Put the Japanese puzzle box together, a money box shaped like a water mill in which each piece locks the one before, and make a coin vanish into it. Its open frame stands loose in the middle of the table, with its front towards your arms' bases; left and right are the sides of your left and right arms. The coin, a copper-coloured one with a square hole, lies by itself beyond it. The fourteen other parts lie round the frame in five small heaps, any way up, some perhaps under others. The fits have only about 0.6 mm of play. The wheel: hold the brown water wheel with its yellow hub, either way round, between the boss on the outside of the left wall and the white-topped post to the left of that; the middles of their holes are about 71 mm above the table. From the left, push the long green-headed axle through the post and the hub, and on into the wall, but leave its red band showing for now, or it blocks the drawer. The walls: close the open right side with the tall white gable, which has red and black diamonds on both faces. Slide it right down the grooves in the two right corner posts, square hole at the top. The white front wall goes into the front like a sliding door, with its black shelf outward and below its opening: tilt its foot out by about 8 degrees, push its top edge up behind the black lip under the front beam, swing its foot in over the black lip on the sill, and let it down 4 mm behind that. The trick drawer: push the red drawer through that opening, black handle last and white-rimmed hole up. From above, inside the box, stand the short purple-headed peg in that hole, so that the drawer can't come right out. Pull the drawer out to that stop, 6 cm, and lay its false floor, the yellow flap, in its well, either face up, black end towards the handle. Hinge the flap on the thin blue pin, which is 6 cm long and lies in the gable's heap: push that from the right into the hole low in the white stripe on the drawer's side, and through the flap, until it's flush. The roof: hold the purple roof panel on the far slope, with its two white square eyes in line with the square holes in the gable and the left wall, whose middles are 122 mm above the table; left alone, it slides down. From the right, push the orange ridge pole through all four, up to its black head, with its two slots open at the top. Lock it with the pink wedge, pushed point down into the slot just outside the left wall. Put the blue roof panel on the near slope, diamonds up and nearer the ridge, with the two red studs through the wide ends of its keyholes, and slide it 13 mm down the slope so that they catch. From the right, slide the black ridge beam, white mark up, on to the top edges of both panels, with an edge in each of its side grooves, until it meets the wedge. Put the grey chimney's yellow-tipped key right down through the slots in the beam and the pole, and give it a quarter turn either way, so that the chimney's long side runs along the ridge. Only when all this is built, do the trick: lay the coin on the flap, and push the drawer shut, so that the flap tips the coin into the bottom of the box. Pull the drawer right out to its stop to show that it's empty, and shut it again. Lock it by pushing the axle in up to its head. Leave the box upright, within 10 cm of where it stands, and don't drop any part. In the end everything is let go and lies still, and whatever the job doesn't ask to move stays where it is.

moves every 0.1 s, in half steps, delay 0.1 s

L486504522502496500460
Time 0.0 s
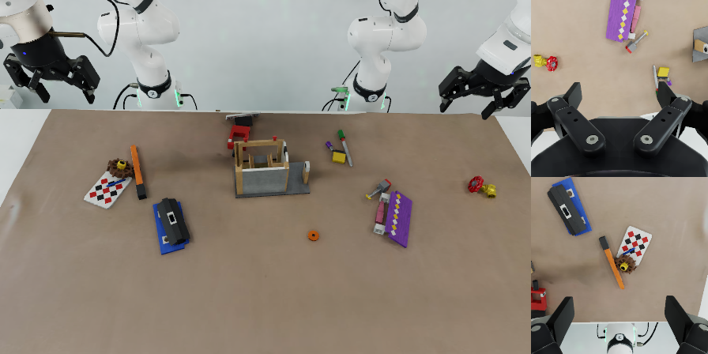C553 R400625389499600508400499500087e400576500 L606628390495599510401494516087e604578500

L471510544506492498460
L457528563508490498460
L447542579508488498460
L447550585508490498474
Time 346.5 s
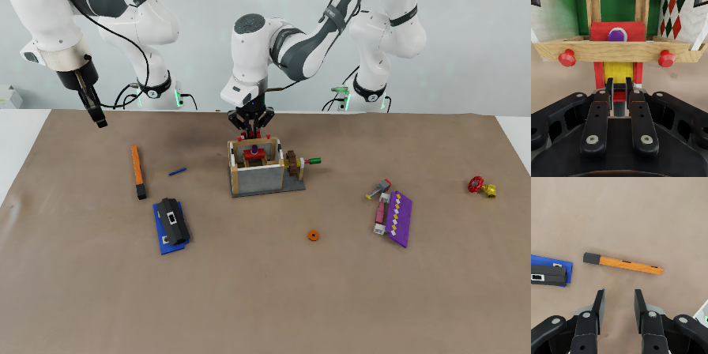C553 R400655408500600501450499587033e398574526 L492691433500600498401500485017e582581500

L500512500
L500516498
L498520498
L496522496
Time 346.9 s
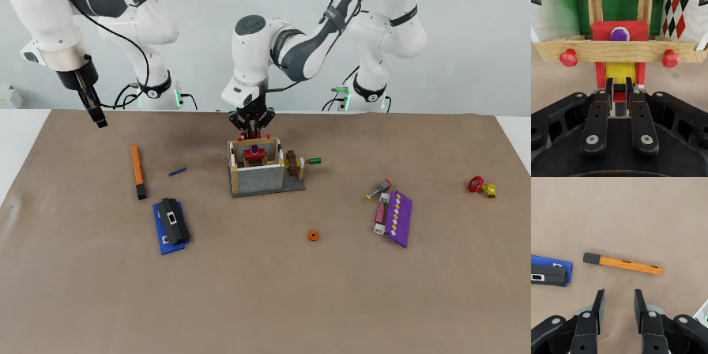C553 R400655408500600501450499587033e398574526 L492692434500600498401500484017e582581500

L494524496
L494524496
L492526494
L490528494
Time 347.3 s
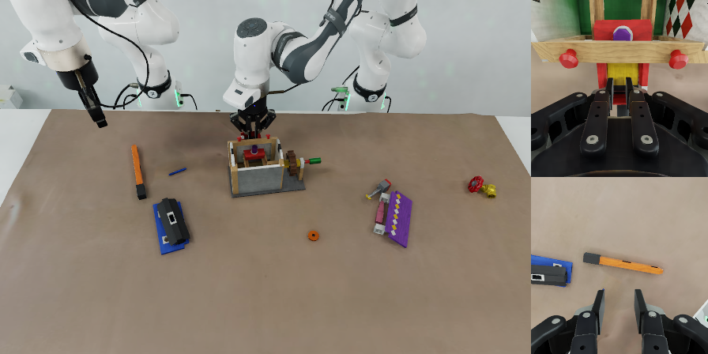C553 R400655408500600501450499587033e398574526 L493694434500600498401500485017e582581500

L490530494
L488526494
L488522494
L490520494
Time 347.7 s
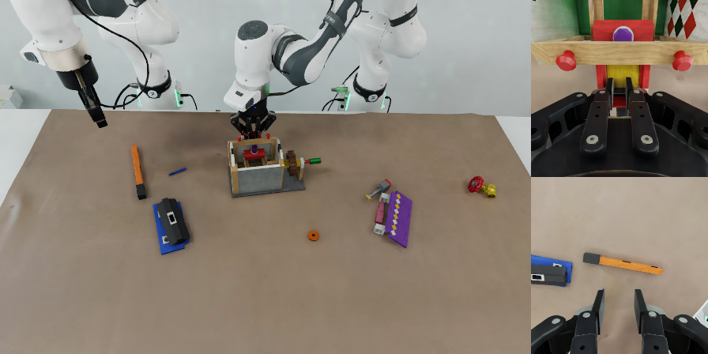C553 R400655408500600501450499587033e398574526 L493695434500600497401499485017e582581500

L490520494
L490520494
L492518494
L500500500500500500500
hold
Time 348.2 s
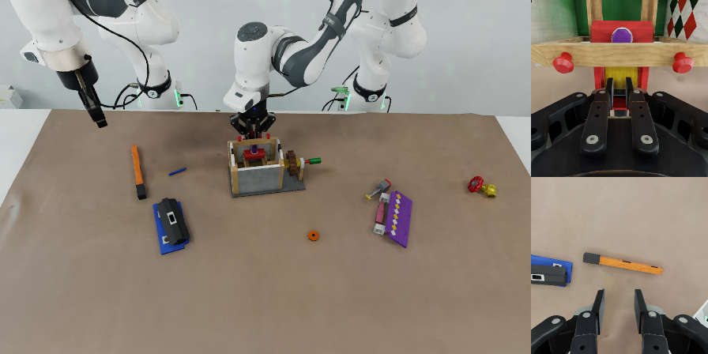C553 R400655408500600501450499587033e398574526 L493696434500600497401499485017e581582499

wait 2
R524508506500500500492 L498482500
R548516513500502500492 L494464498502504498500
R568536517500502500493 L498444498
R578558521 L500428500502502498500
R574570521 L504420502
